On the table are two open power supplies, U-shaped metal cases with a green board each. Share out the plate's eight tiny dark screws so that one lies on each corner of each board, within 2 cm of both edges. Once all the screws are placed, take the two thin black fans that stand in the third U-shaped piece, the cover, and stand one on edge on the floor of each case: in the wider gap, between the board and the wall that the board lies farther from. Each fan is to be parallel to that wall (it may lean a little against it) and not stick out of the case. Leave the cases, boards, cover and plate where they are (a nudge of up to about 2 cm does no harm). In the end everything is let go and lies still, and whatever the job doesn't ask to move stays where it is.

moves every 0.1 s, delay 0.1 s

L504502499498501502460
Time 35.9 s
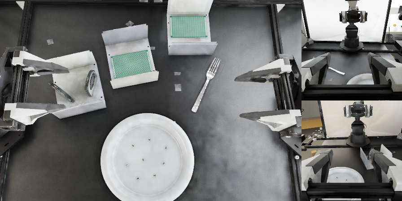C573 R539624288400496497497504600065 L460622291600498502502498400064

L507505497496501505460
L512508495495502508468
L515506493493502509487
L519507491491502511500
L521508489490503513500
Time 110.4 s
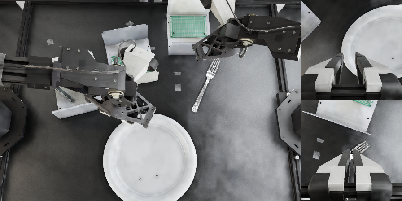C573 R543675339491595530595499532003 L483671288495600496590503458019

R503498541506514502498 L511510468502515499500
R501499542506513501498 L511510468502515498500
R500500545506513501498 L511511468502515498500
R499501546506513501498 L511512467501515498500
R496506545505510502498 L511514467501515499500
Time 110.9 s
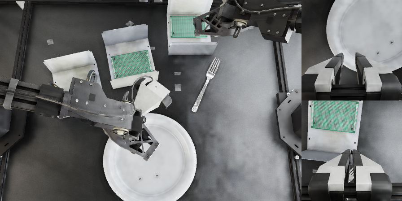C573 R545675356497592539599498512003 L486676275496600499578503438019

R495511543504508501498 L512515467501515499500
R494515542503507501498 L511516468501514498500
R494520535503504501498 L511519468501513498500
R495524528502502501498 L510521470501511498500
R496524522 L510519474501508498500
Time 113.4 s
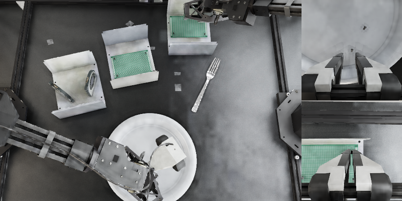C573 R543696379501590543600499501003 L492696252498600501558502419019

hold
R501501501 L502503498
R501502503 L504505496
R501502503 L504505496
R501504502 L503506497
R500506500 L501507499
R500507500 L501507499
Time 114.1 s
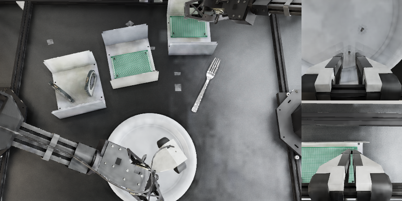C573 R543697380500590544600499501003 L493698251498600501558502419019

R501507499 L501506500
R500504498 L499505500
R502503499 L499503501
R501502498 L499503500
R501502498 L499503501
R501502498 L499503501
R501502498 L498503501
R501502498 L499502501
R501502498
R501502498 L499502501
R501501498
R501501499 L499502501
R502502498 L499502501
L499502501
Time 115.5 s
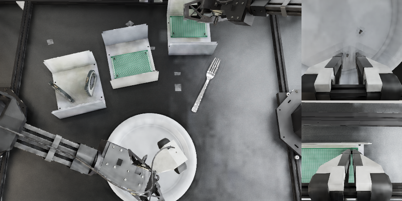C573 R543699380500590544600499501003 L493700251499600501558502419020

hold
L499502501
hold
L499502501
hold
L499502501
hold
L498503501
L499502501
L499502501
hold
L499502501
L499502501
L499502501
R499498501 L499500501
L499497501
R500500500500500500514 L498497501501501501480
R500499500500500500511 L499498501501501501480
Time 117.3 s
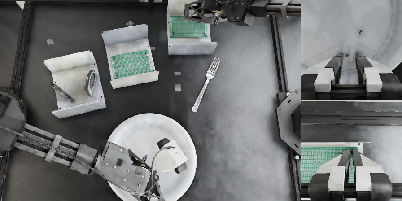C573 R543699380501590543600499501004 L493700251498600501558502419014

R500499501500500500507 L500498500500500500492
L501497499
L500498499
L500498499
L500498499
L501498499
L501498499
L501497499
L501498499
hold
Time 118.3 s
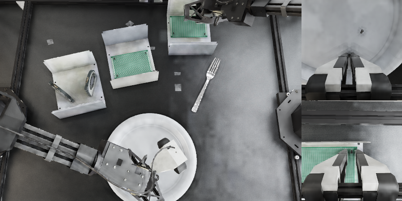C573 R543699380501590543600499501014 L493700251498600502558503419003

hold
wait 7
R499497500 L500498501
R499495499 L500496501
R499490498 L500494501
R498485497 L501491501
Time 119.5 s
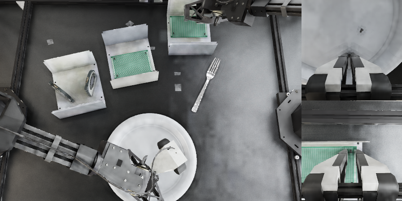C573 R544699379501590543600498501014 L493699251498600502558503419003

R499478495 L500486504
R499473493 L500480506
R499467488 L498473513500503498498
R498463483 L495470522501505499498
R499463478500498501506 L493473528501509499498
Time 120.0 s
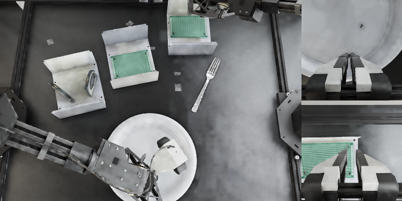C573 R545688378502590543600498500014 L492693252498600502556502417003

R503465473499497501506 L492479532502511500498
R505473473499497500500 L493485528502510500498
R508483468498495499500 L493488526502511500498
R510488462497492498500 L493489524503513499498
R511491460496491499500 L494490524503513499498
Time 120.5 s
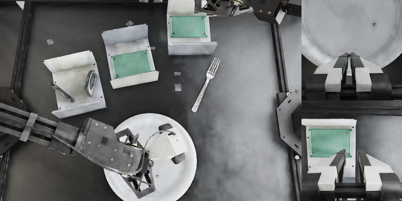C573 R547674368498590543600500504019 L490685261500600504540504408003

R511495458496489499500 L495491525503513499498
R511500456495487498500 L495492526503514500498
R509503458495487498500 L494493525502513500498
R508506457495486497500 L495493526502514499498
R506507455495485497500 L495493527502515499498
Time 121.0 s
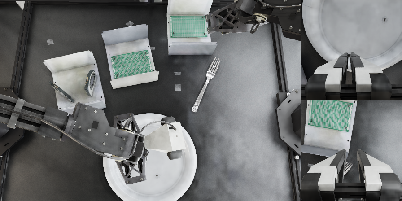C573 R551669352492592538598500521019 L489680270503600508518507402003

R505508459495487497500 L496495525502512499498
R504509459495487497500 L496495525502513499498
R503509457495486497500 L496495526502515498498
R502509461495487497500 L496496524502513498498
R500510460495486496500 L497496525502512498498
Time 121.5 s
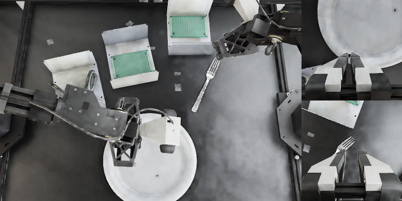C573 R552669336486594531592501540019 L488677279508599509494509401003

R500511457495485495500 L497497526502514498498
R500511461495487495500 L497498524502513499498
R499511460495487495500 L498498525501513499498
R498512458495486495500 L498498526501514498498
R498511461496486495500 L497498523501512498498
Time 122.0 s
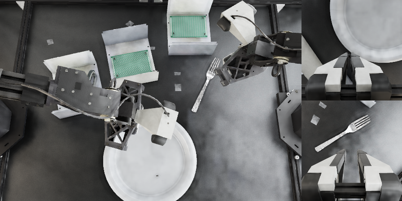C573 R551670320483596523582501557019 L488674288513599509472513405003

R496511461496486495500 L497499524501512498498
R495512459496485494500 L498499524500514498498
R495512463497486494500 L499500523500512499498
R492513462497486494500 L499500524500512499498
R488512462497486494500 L499500525499514498498
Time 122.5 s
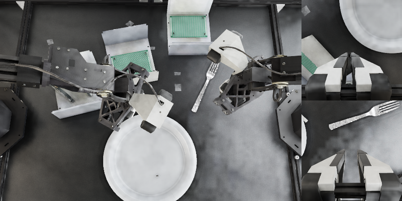C573 R548672305484597515568500573019 L489672297519598507452515414003

R487511464497487495500 L500499522499512497498
R485510465497486495500 L500500524499512498498
R483511463497485495500 L500501523499514498498
R484510466498487495500 L501501522499512498498
R482511465498486495500 L503500524499512497498
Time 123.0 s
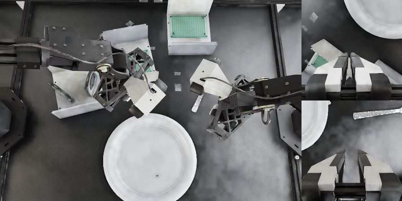C573 R542674292486599509554500584019 L489671305522597503434517426003

R480512464498485494500 L505500524498514497498
R482511468498487495500 L505501522498512497498
R481512467498487495500 L505503524498511498498
R479514466499486494500 L506504523498513498498
R480512469499487495500 L506505521498512499498
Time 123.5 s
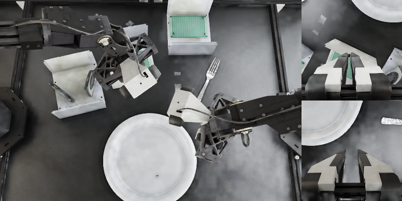C573 R533677279491599504534499594019 L491670315527596496419521445003

R479513469499487495500 L506506523497512499498
R475514469499487495500 L507507525497513498498
R476515470499487495500 L507507524497512499498
R474516470499489496500 L508516527497511499498
R473517471499490496500 L511525528496511499498
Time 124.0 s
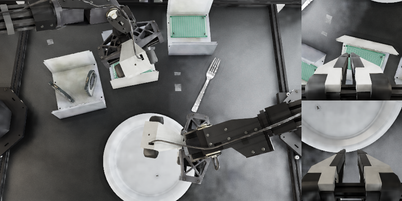C573 R522682268496600502515499599019 L494671325528595488409523464003

R476517473500492496500 L510527527496509499498
R477517476500494497500 L506533520497505499498
R479516478500495498500 L504535511
R482516481500496498500 L503536505
R486515484499497499500 L500533502
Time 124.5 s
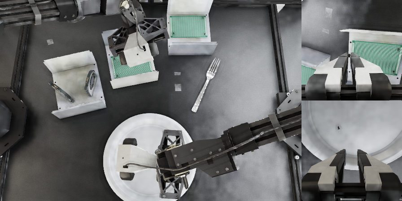C573 R511687260499600502506499600019 L498681333529594483406524475003

R490514486 L497530501
R492512487 L495527500498499502498
R493511489 L495523500498499502498
R495508490 L495519499498499502498
R497508491 L495517499498499501498
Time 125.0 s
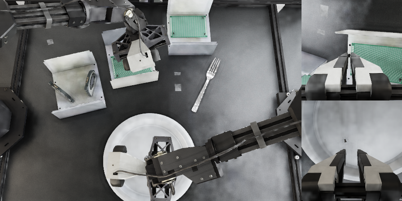C573 R506692257500600501505499600019 L499690333529594484406525475003

R499509491 L494517498497499501498
R499510491 L494518498497499502498
R499510491 L494518499497499502498
R499508492 L494516499498499502498
R500505492 L494513499498499502498
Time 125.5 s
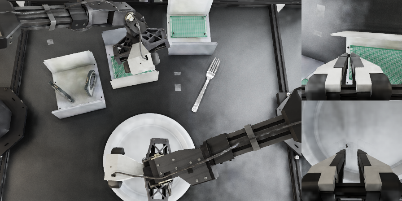C573 R505695257500600501505499600019 L499693333529594483406525475003

R501504493 L494510499
R502503493 L494510499
R502503493 L494509499
R502503493 L494509499
R501502494 L495506500
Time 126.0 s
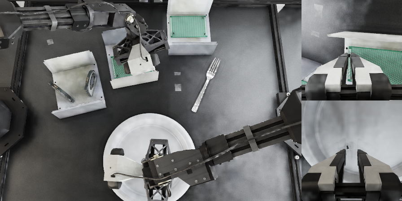C573 R504695256500600501504499600019 L499695333529594483406524475003

R501502496 L497503501
L498502501
hold
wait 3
R500503499 L500504500
R501506499 L501507499
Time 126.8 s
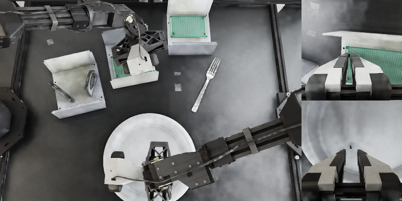C573 R505696255500600501503499600019 L498696333528594482406523474003

R502508498 L500508499
R502508499 L501505500
R504510500 L500502499
R504511501
R505511501
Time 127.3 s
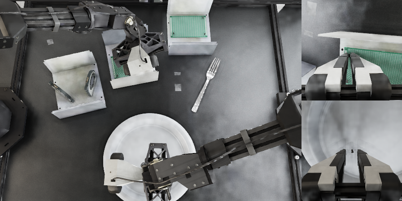C573 R504698254499600500503500600019 L498698333528594482406523474003

R506509501
R506506502
R506505502
R506504501
R506504502
R506504502
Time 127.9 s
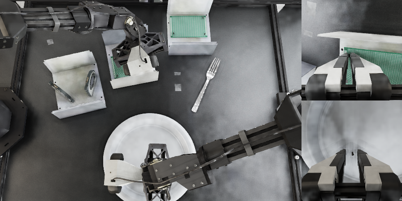C573 R504699254499600500503500600019 L498698333528594482406523474003

R505503501
R503502501
R503502501
R503502501
R503502500
hold
R502502500
R502502500
hold
R502502500
R502502500
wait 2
R502502500
R502500500
R502498500
R502498500501500499481 L501500501500500500514
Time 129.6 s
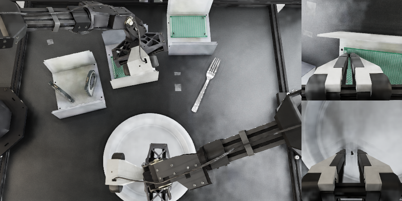C573 R504700254499600500504500600019 L498698333528594482406523474003

R502499500501500499481 L501500500500500500511
R500499501500500499492 L501499500500500500507
R498499502
R498499502
R498499502
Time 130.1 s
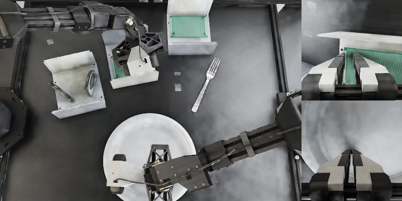C573 R506700253500600501503499600003 L498698333528594482406523474013

R498499502
R497499501
R497499501
R497499500
R498499500
R498500501
R498500501
R498500501
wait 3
R499498500 L500499501
R500496500 L499499499
R501494501 L500496500
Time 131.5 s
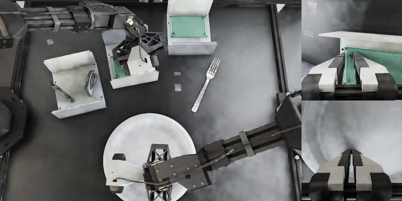C573 R505700254501600500504500600003 L498698333528594482406523474013

R501491501 L500494501
R504486503 L500490501
R506480505 L501485501
R511473512 L501479502
R517473520500502501498 L502474501
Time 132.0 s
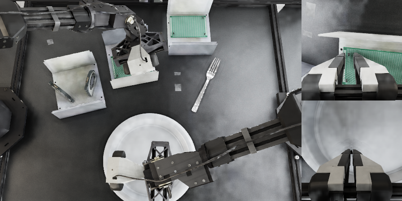C573 R506698255501600500504499600003 L497698333526595481406521474013

R521474527500505502498 L502471502501499498523
R523476531500507502498 L501470502501499498523
R520481526500507503498 L501474502501499498513
R519483528499510504498 L500473501
R521485531499512504498 L498471502
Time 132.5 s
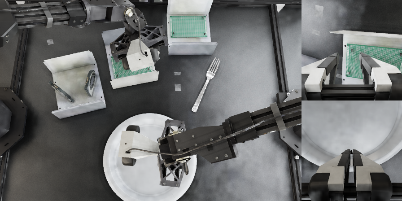C573 R513688267498600500512500599003 L497689333526595481406520474035

R520486531499513504498 L498470501
R520487534499515504498 L494469500501498498500
R519489535500517504498 L491468498502496499500
R517491531500515504498 L489472498502496499500
R516492531500514504498 L481480494501494501500
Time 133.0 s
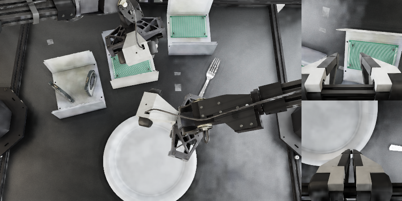C573 R520682282491600500533503594003 L495679332527595483407522472035

R515493534501515505498 L473486491501492503500
R514494531501514504498 L474489491501493503500
R514495533501514503498 L474492490501492503500
R514496534501516504498 L472495488501491503500
R512496532501515503498 L475496489501492503500
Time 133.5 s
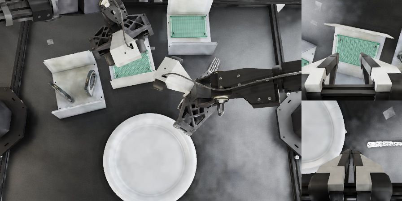C573 R524679296484599504553505585003 L486674330525596487410518461035

R511497533501514503498 L475497488501493503500
R510497535502515504498 L472498488500492504500
R510498531502514503498 L475498489500492503500
R509498533502514503498 L474498489500492504500
R508499535502515503498 L472499488501491504500
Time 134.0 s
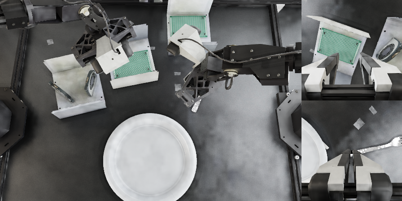C573 R526676312479597511570507571003 L475672326522597491415514449035

R507499533502514503498 L475500489501492504500
R506499534502515503498 L474500489500493504500
R504499535503515503498 L472500488499492505500
R502499532503514503498 L474500489499492504500
R499499535503514503498 L474500489499492504500
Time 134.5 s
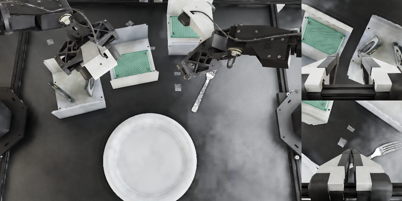C573 R528675327477595520584509553003 L465671322518598494422510438035

R497500537504515503498 L472501488499492505500
R497499534503514503498 L474502489499493505500
R495499535504513503498 L474502490499492504500
R494500537504515503498 L473502489499492505500
R494500534504513502498 L475503489499493505500
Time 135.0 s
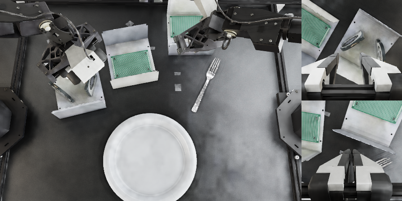C573 R527674343478593530593512534003 L455669319514599496431506428035

R492501534504512502498 L476504490499494504500
R491502537504512501498 L476505490499494504500
R490503540504513501498 L475506491499494504500
R493502526503509501498 L482506493499496503500
R492506525502506501498 L484507494499497503500
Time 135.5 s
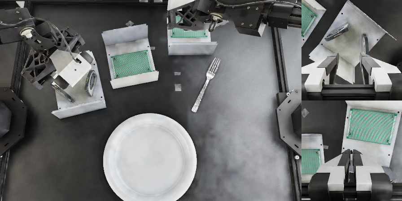C573 R524675359482590539598513515003 L446669315511599496438504422035

R489512528502505500498 L483510494499497503500
R487515535502506500498 L480511494499497503500
R491509525502504501498 L485509495499498502500
R493516519 L486512496
R493522516 L486514496499498502500
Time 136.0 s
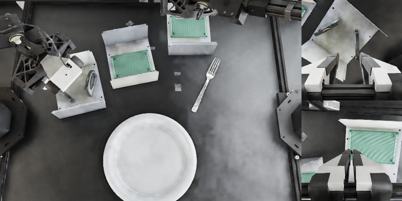C573 R521680371485589542599513508003 L440670313509599496440502420035

R494524516 L486514497499498502500
R496522513 L488514498
R497518509 L491514499
R497515505 L493513499
R497511504 L493512498
